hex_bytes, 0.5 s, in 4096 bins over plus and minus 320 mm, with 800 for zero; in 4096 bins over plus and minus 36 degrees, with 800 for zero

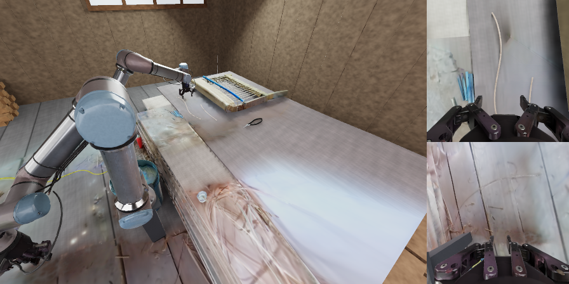R -623 726 192, 3 100 2, -95 3 -32, 32. L -257 766 1576, 2 100 4, 90 -3 44, 88. Camera 919, 0 65 76, 100 0 0

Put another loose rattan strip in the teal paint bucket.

800800800800800800A2A87D7CC9028317CB928000
